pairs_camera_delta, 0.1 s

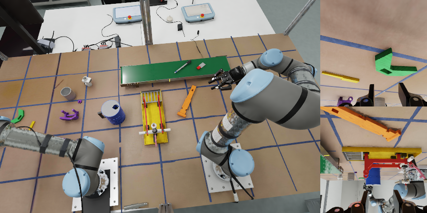R 299 -124 935, -87 39 31, 24 88 -42, 38. L -1011 86 1024, 62 -4 78, -52 -77 37, 37. Camera 1019, -2 -42 -91

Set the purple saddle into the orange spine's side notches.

R: position x=+0 y=+0 z=+0 grip=-1 | L: position x=+2 y=+0 z=+5 rotation rx=+0.3 ry=-0.4 rz=+0.2 grip=+21
